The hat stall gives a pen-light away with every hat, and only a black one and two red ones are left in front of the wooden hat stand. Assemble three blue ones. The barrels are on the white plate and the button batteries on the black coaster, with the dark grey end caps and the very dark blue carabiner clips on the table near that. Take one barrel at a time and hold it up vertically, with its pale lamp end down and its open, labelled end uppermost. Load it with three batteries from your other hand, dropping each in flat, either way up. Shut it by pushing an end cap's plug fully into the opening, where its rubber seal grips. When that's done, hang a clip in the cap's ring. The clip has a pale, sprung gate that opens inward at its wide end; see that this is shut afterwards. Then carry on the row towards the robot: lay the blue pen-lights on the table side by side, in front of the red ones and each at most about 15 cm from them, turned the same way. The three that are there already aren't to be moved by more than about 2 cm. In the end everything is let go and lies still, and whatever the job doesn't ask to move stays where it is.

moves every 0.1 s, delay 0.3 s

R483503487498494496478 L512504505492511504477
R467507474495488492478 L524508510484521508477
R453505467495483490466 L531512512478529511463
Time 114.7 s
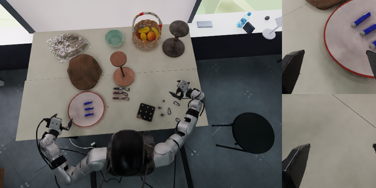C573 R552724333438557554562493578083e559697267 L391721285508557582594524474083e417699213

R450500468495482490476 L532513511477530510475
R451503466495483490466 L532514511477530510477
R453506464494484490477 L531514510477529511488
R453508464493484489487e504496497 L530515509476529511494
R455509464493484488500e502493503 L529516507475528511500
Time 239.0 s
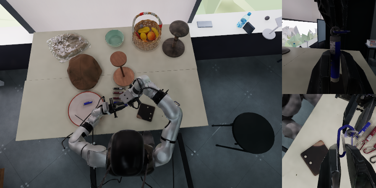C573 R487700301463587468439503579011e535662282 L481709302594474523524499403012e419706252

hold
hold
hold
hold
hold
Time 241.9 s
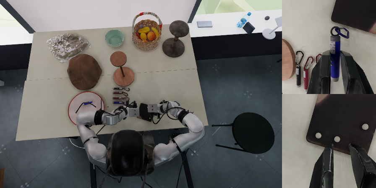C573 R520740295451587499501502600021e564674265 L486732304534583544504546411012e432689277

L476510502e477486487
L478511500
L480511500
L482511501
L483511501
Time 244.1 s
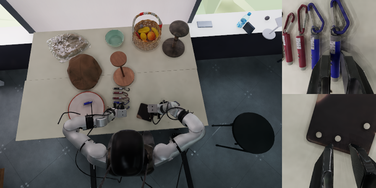C573 R520741295451587499501502600021e564674265 L465744304525585547504547412013e419685267

L499485497
L497471493
L483469495495498498500
L471477499489495497500
L458486507485492496500
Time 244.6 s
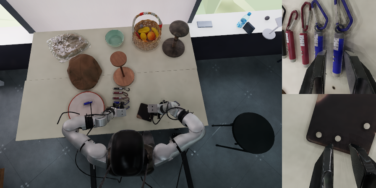C573 R520741295451587499501502600021e564674265 L464741305524584548504548413023e418683266

L454490512484492495500
L449491515483491496500
L446492515482491496500
L445492516483490497500
L442492517483489497500
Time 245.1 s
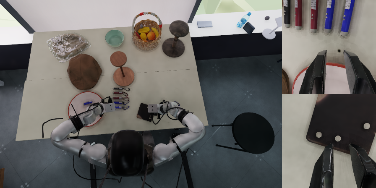C573 R520741295451587499501502600021e564674265 L448733306523591534515531406023e413674258

L447493516483489497500
L450494515484489497500
L464504510490492498500e512517520
L476512506497496499500
L489508504
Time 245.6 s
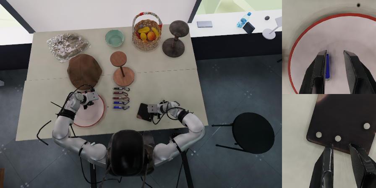C573 R520741295451587499501502600021e564674265 L425732312524596511530504405023e414675260

L497500505
L501497504
L502498503
L502498502
L502498502
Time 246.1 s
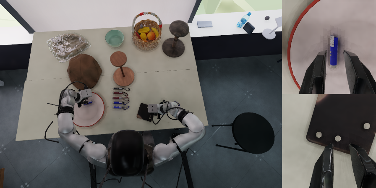C573 R520741295451587499501502600021e564674265 L416735313524597507534498406023e417680265

L502498502
hold
R496503499 L500507501
R493505498 L500513500
R492506498 L499517500
R493506497 L499514500
R495504498 L500510500500501499500
R497504499 L499508500
R498505499 L500508500
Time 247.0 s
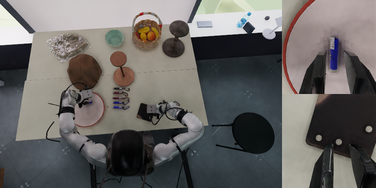C573 R518743294452588499501501600021e563675266 L417740313525597506534498406023e418682266

R498505499 L500507499
R498503500500500500493 L500507499
R499501500500500500493 L500508500
L500508500
L499505499
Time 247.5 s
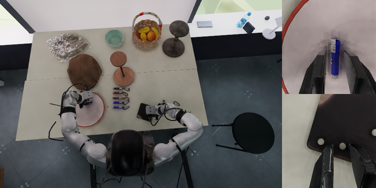C573 R517744293452588498500502600019e563676267 L416742313525597506533497406023e419684267

L499503499
R500501500500500500485
R500501500500500500485
R499500500500500500493 L499501499500500500477
R499500500500500500493 L500501499500500500477
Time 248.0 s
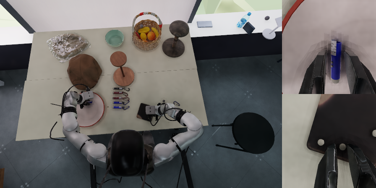C573 R517744293452588498500502600007e563676267 L416744313526596506533497406023e419685267

R499500500500500500493 L500501499500499500489
L499501499500499500489
L499501499500500500489
hold
hold
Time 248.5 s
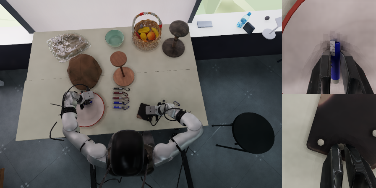C573 R517744293452588498500502600007e563676267 L417744313526596507533498406012e419685267

hold
hold
L501481499
L503462498
R498482501 L522456495506498488490
R496464502 L542464491513496475490
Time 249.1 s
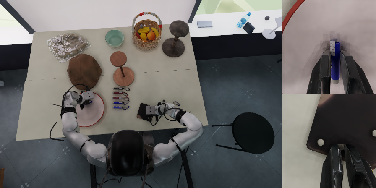C573 R517744293452588498500502600007e563675267 L416743313525596507534498406012e418684265

R486451505500497500493 L559469490519495464490
R477449505499494500493 L569467493523495460490
R472449507498493500493 L573465494526495458490
R472449508498494501493 L572462494527494457490
R471449509498494501493 L570460494527494457490
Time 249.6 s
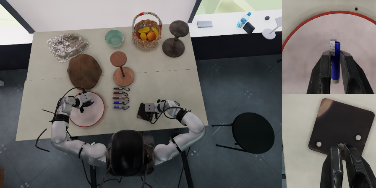C573 R515732296453588500499500600007e562670266 L426731308547585522541501409012e412677254

R472448511499495501493 L568459493527494458490
R472447512499494501493 L564461490526493459490
R472446513499495501493 L563462487525494458490e503550499
R471457511500496502493 L558465486525495461490e510563499
R471467508500498502493e475492511 L551463490526494463490
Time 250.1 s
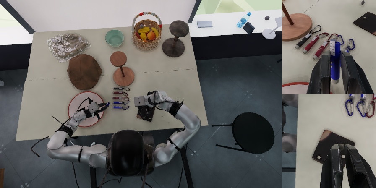C573 R500709300454588491485502599007e552661273 L457720304580526555555504417012e410682245

R473484502 L540467499520496478490
R474494500 L531478504510498491490
R486500501 L517488504504500500490
R494499501 L511492500
R499496503 L504495498
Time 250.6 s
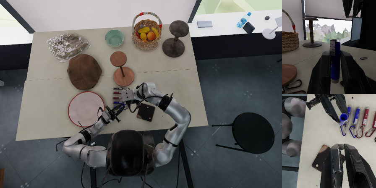C573 R488698301454588488480503598007e542657277 L477711302575476561563500422012e415703246

R500496502 L503493497
R500496502 L503493497
R500496501 L503493497502501498490
R500497501 L502495498
R500498501 L502497499
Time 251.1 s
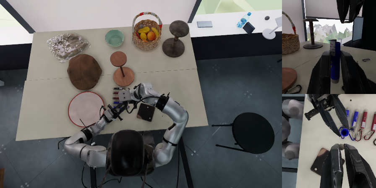C573 R485699301454588489481503598007e540657278 L480710303575476561563501423012e416704248

L501498499
hold
hold
hold
hold
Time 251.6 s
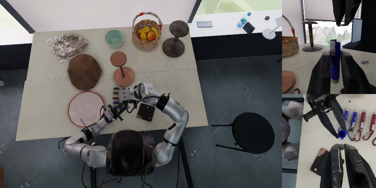C573 R485698302453588489481502598007e540657278 L481709302575474560563502422012e416704248

R497504500
R494507500
R492509499
R492508498
R494507498
R494507498
R494507499
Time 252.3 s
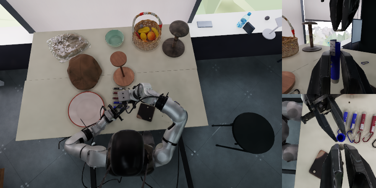C573 R484700302453588489481502598007e539658279 L481708302575474560563502422012e416704248

R493506499
R496504499
R498502499
hold
hold
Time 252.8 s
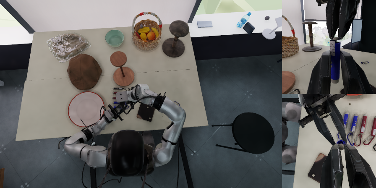C573 R481702301453588489481502598007e538659280 L481708302575474560563502422012e416704248

hold
hold
R500501499500500500514
R500501500500500500511
R500500500500500500508
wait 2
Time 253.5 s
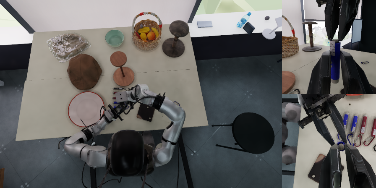C573 R481703301453588489481502598013e538659280 L481708302575474560563502422012e416704248

hold
R517497503
R534494506
R542514505500503500500
R539537502500504498500
R535551499500505498500
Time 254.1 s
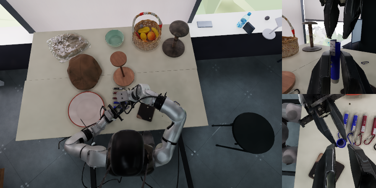C573 R484701302452587489482502598017e540660280 L481708302575474560563502422012e416704248

R533551501502505499500
R533550501502505499500
R533550501502505499500
R531548501502505499500
R530546502502505500500
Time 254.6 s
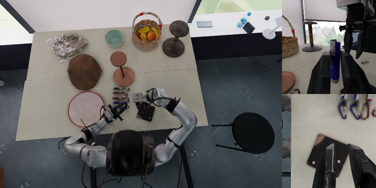C573 R501718303452587493493504600017e553667275 L481708302575474560563502422012e416704248

R521537502502503500500
R514531502
R506517501
R502508500
hold
